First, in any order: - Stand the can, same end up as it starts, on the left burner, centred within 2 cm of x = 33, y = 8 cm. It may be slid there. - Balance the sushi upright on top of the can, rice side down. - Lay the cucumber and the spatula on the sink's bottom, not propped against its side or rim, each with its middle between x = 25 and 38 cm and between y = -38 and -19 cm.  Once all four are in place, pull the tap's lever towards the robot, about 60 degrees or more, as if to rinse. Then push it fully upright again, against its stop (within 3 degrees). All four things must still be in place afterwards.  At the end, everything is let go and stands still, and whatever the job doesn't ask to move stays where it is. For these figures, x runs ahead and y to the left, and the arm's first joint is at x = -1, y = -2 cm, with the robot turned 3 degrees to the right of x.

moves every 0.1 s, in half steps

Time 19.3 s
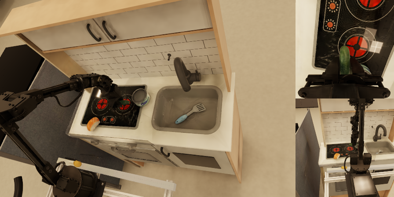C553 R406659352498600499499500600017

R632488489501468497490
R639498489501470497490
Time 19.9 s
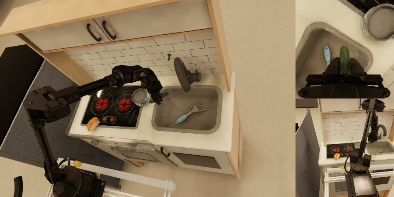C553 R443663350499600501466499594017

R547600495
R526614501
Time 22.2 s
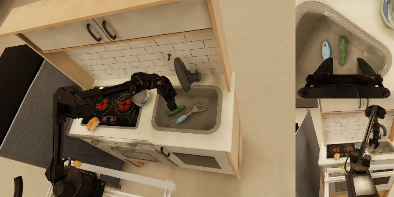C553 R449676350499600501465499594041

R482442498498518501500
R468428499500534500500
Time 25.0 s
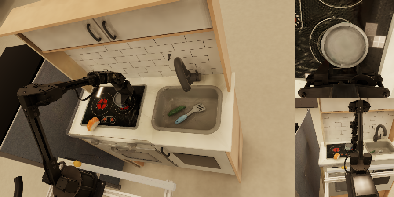C553 R407673363499600498514502599041

R415498513
R415498513
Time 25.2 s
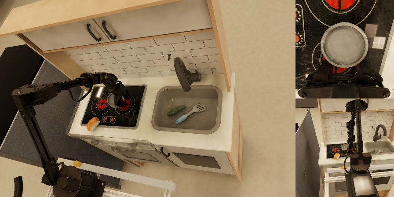C553 R399673364499600498514502599041

R415498513
R425498511
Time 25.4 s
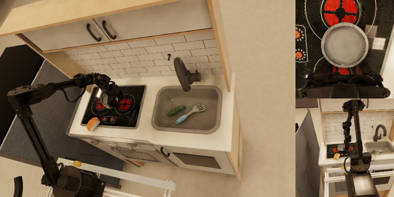C553 R392673365499600498514502599041

R436498507
R447496507503502501500
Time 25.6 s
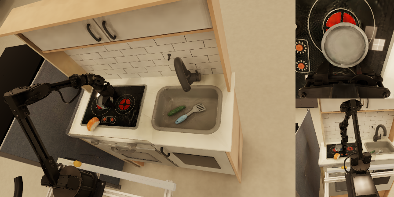C553 R388673365499600498514502599041

R452494509505504502500
R476498505503500501500
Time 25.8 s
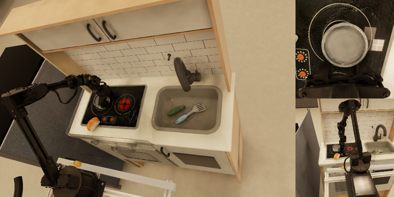C553 R383673366499600500515500599041

R501502497499496498500
R507502497
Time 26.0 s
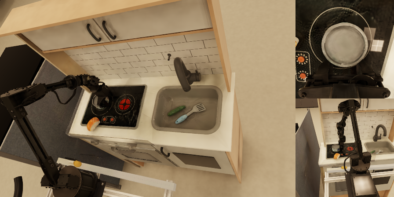C553 R382673366499600500515500599041

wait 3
R509490496500498500510
R519478495500500500510
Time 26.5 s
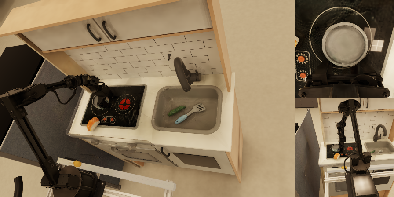C553 R383672366499600500514500599048

R513446495500498500506
R505418496500496500500
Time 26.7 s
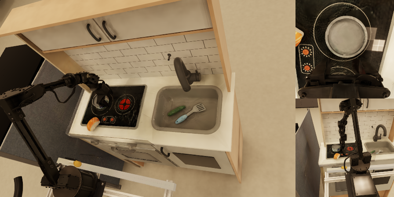C553 R384667365498600499515501599051

R478428476502466499500
R459448453504438499500
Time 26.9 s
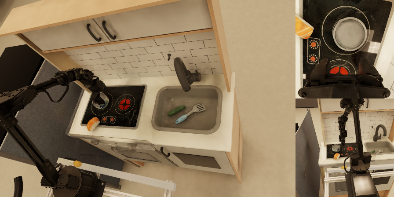C553 R383660363498600500501500600051

R440476426500416500500
R424490415500400500500
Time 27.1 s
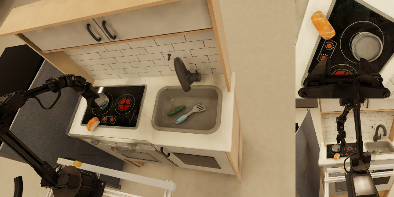C553 R377658355499600498469501595051

R426504423502408499500
R434510431503420501500
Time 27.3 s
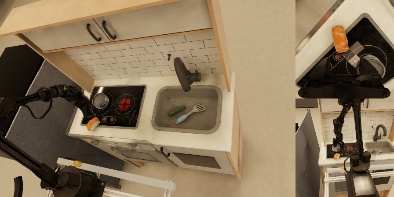C553 R372658349499600498447501585051

R452522452501448502500
R467530468499472503500
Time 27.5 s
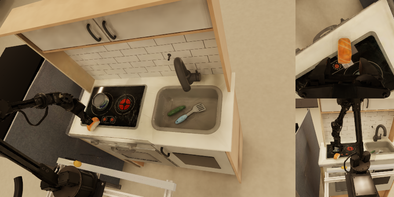C553 R367661344499600500429500570051

R488516490500490500500
R503502501
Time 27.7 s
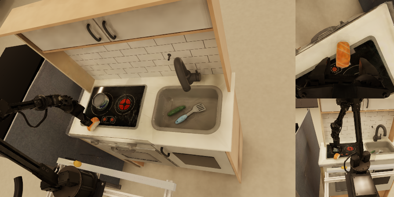C553 R365661343499600500427499568051

R505498502
R501500502
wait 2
R499514498
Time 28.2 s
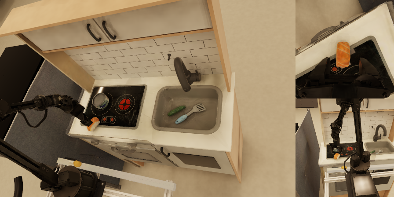C553 R365662343499600500427499568051

R499528498
R500542500
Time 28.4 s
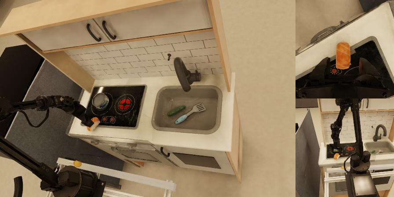C553 R366664343499600500427499568051

R500550500
R497544497
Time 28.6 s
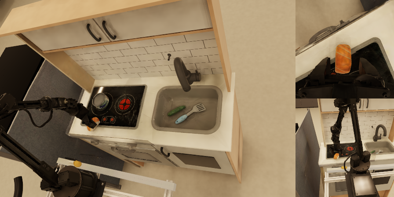C553 R366669343500600500427500568051

R493538492
R497518497
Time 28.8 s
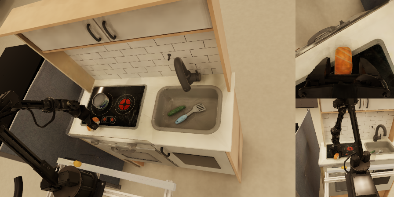C553 R366672343500600500427500568051

R503502501
R503498503
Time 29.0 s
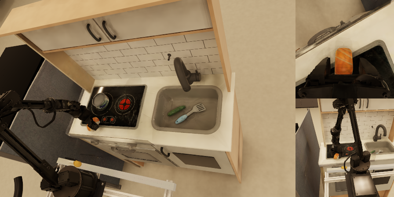C553 R366672343500600500427500568051

hold
hold
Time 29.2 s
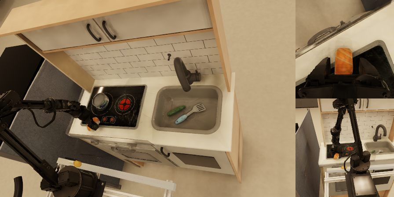C553 R366672343500600500426500568051

hold
R498498501500500500468
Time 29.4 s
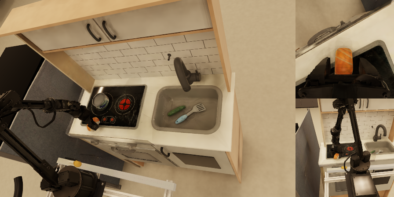C553 R366672343500600500426500568045

R498500501500500500468
R500500500500500500480
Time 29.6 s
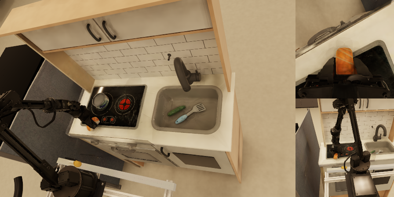C553 R366672343500600500426500568029

R500500500500500500491
R500500500500500500491
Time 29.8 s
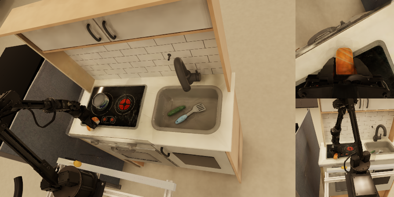C553 R366672343500600500426500568029

R500500500500500500491
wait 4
R500482500
R500462500
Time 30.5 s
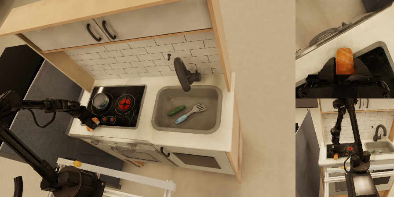C553 R366671342500600498426502567029

R502438512
R503422525
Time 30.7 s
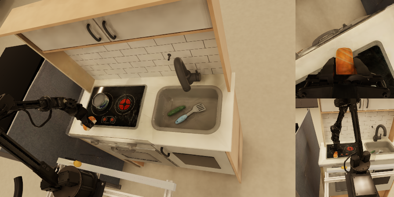C553 R366665342499600496426502567029

R512442562
R522468594506500500490
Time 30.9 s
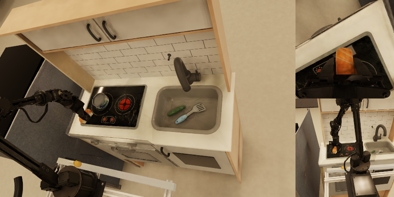C553 R366659349499600499426500567029

R528488609
R530504604
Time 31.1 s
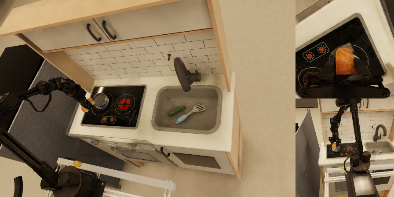C553 R368658357499600500426499568029

R525522578
R518534555
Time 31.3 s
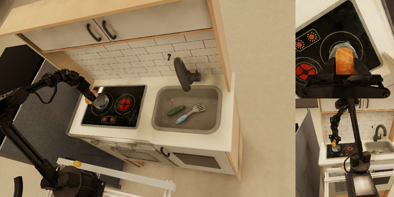C553 R370660367498600501427498568029

R518540525
R520536514501498497490
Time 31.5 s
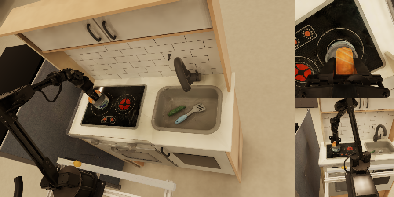C553 R371663369499600499426500568029

R508518504
R495504498500502500490
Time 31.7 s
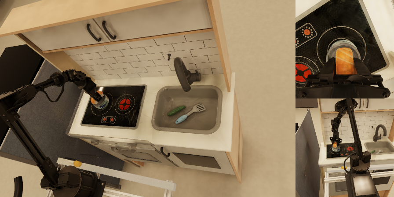C553 R372665369499600499426500568029

R493498498
hold
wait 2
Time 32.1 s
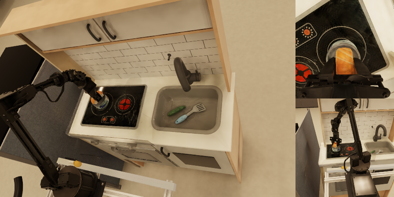C553 R372665369499600499426500568029

R501500502500500500524
R501500502500500500524
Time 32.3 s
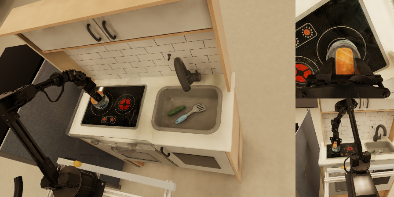C553 R372665369499600499426500568042

R500500500500500500517
hold
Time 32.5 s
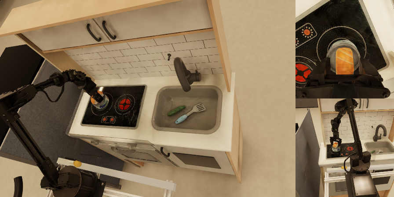C553 R372665369499600499426500568051

R500480500
R500460500
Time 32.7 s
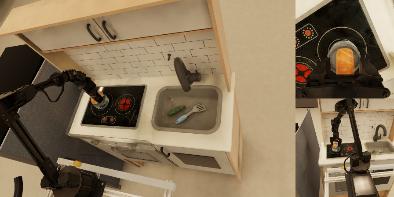C553 R372664368499600498426501567051

R512454493500502500500
R527450492504504500500
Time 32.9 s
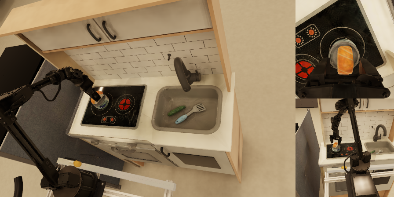C553 R373659369499600499426500568051

R564472472505506502500
R602496453503508503500
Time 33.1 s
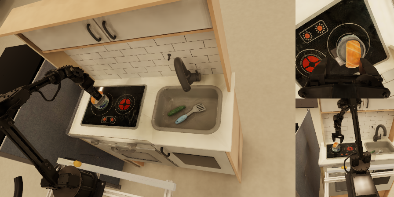C553 R376657367499600500426499567051

R624510443503514503500
R626512444503516503500
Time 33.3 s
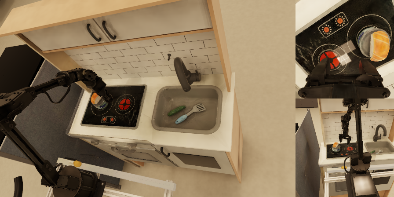C553 R389658361498600501428498569051

R624512443503514503500
R624512443503514503500
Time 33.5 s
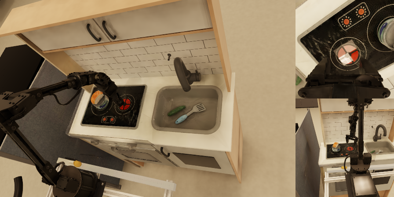C553 R403660355497600502430496572051

R625512440503514503500
R625514440504516505500
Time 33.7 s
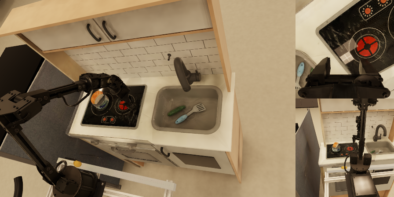C553 R415660350496600504432494573051

R624518439504516505500
R626520438503516503500
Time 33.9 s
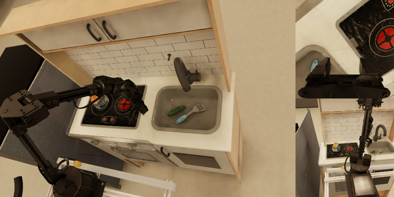C553 R427662344495600505435493576051

R627518440503514503500
R623518441502514506500
